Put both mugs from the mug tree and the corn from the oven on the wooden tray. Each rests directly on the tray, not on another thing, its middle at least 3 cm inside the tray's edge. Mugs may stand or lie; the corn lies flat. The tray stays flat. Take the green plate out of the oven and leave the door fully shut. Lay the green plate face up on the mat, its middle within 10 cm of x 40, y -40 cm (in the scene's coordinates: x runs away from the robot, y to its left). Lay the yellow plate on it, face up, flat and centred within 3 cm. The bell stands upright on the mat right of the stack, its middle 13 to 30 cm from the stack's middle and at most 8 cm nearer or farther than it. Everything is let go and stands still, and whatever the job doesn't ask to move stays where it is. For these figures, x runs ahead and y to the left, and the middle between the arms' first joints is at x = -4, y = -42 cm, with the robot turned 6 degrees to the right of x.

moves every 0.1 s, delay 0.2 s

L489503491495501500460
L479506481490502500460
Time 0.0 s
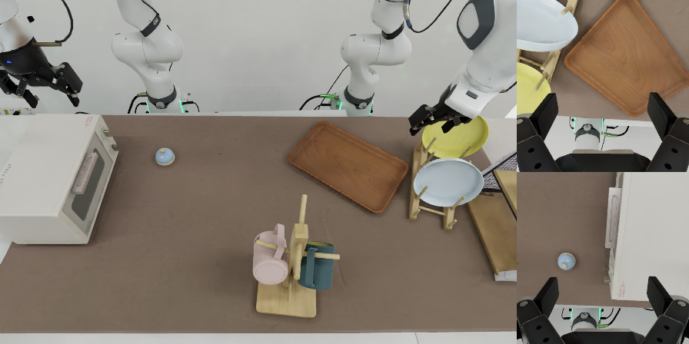C554 R389623385499600507400499494088e401583494 L613648390496598519401498487087e613584496

L469509474486503500460
L463510474484503500472
L460510476483502500488
L460508478483502500494
L463507481483502500500
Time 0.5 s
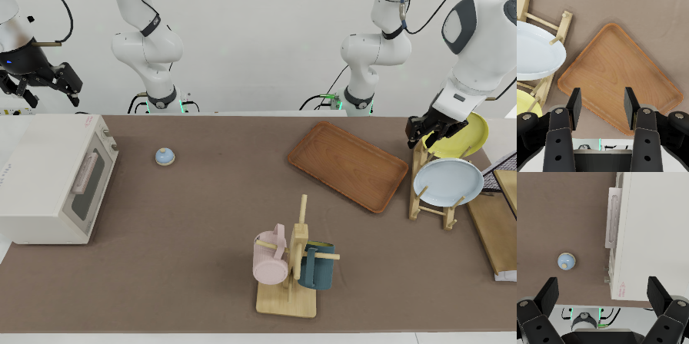C554 R389623385499600507400499494088e401583494 L601652377496600501400496493040e612584496

L465506481483502499500
L466506481482502499500
L468506482483501498500
R503513498499500508460 L468506482483501498500
R505525496498500516460 L468505481483501498500
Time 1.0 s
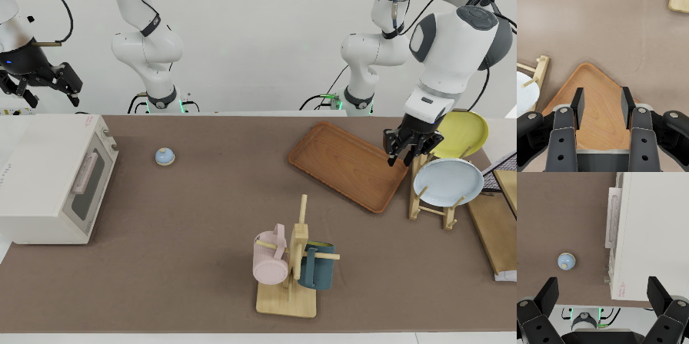C554 R389623385498600507400499494088e402583494 L587655365495598480400494498040e610584498

R509536495497500523460 L468505480483502498500
R514541497497500526465 L468506479483502499500
R514541501496500526482 L468507477483502499500
R511539503496500526489 L467508475483502499500
R508538503495500526500 L466510473483502499500
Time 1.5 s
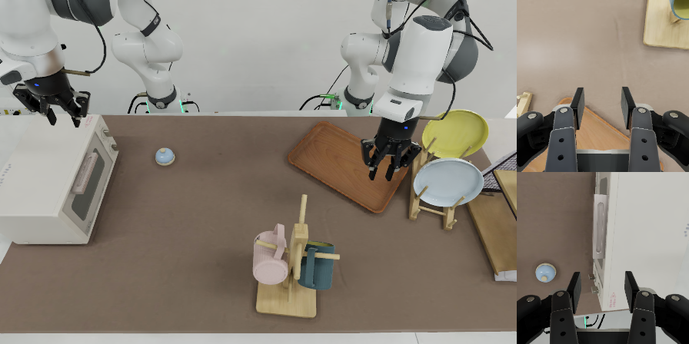C554 R392635381473596506404473494037e404583494 L575657357494592461400495503040e609584497

R507537502495500526500 L464510471483502499500
R507537501495499526500 L463511471484502499500
R508537498495499527500 L463510470484503500500
R508539495495499527500 L463510469484503500500
R508541492496500526500 L463510469484503501500
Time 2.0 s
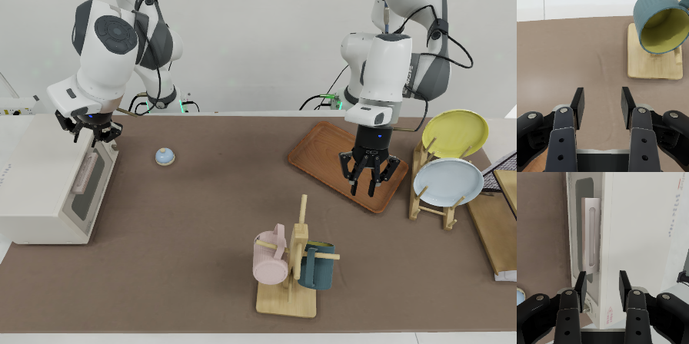C554 R395650381442581503419442496036e407584493 L563660346494581442400498507040e607586492

R505530493497500518500 L473506477489502501500
R502527493498500517500 L477506476491502501500
R498521495498501516500 L481504474491501500500
R497519497497501516500 L482503473491501500500
R499514498498500512500 L485502478493500501500
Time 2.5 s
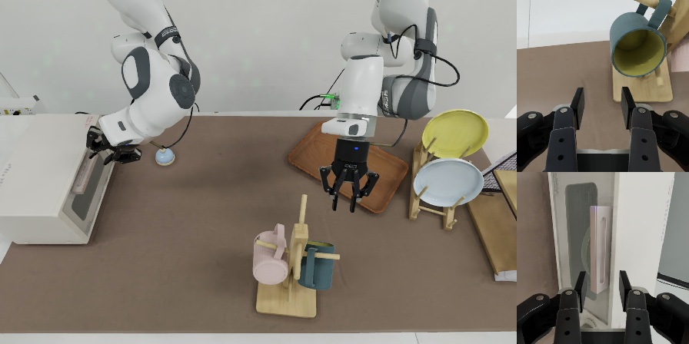C554 R397663379423564500436423498036e411586486 L553665339492572431401499511040e604589484

R496510499498500509500 L488504480495500501500
R493506500499500506500 L491504481497500501500
R491503501499500504500 L493504482
R490503501499500504500 L494503483
R489503500499501503500 L495503484
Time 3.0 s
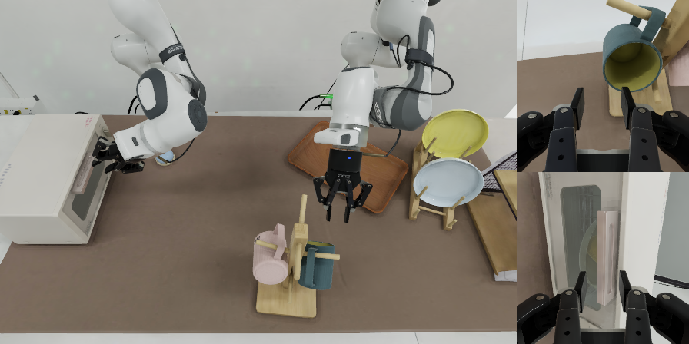C554 R396669378417556500444417498036e412588481 L550667334491569428401500512040e602591478

R489504500498501503500 L495503485
R489505499498500503500 L495503486497500500500
R489506498498500503500 L495502486497500500500
R492505497 L495501489497500501500
R494504496 L495499491
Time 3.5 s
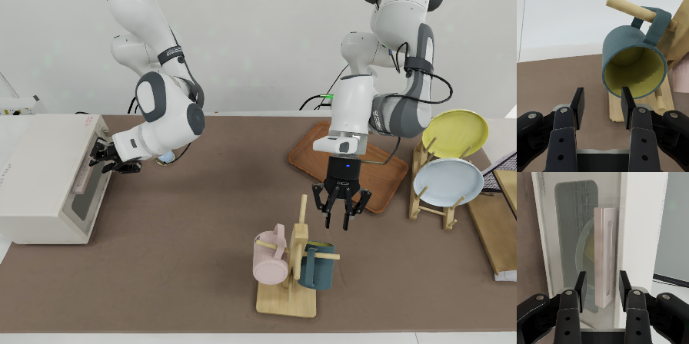C554 R393670379416554501446416499036e412588481 L549670331491569428401500512040e601593475

R496503496 L495497492
R496502496 L496496493
R496501496 L496496494
R497501497 L497497495
R498501498 L498499497
